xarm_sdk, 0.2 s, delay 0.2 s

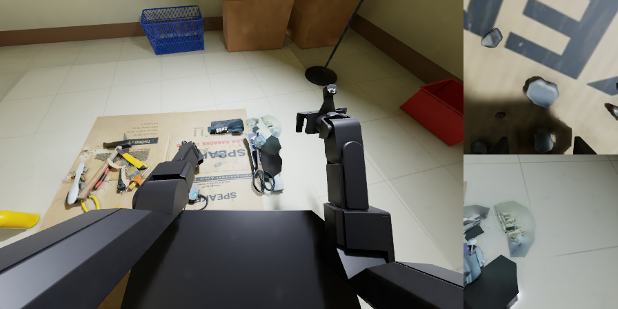R 599 -265 355, 82 -8 -56, 0 -99 14, 99. L 570 223 19, 3 3 -100, 51 -86 -1, 39. Base. Camera 217 25 743, 50 0 -86, 0 -100 0
right.set_servo_cartesian([599.5, -265.5, 355.1, 165.8, -54.7, 11.5])
right.set_gripper_position(845)
left.set_servo_cartesian([570.1, 223.0, 18.7, -179.6, -2.6, 30.9])
left.set_gripper_position(333)
base.move(0.0, 0.0, 0.0)

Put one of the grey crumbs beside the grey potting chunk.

right.set_servo_cartesian([599.5, -265.4, 355.1, 165.8, -54.8, 11.6])
left.set_servo_cartesian([575.8, 222.3, 18.7, -179.7, -3.3, 30.4])
left.set_gripper_position(241)
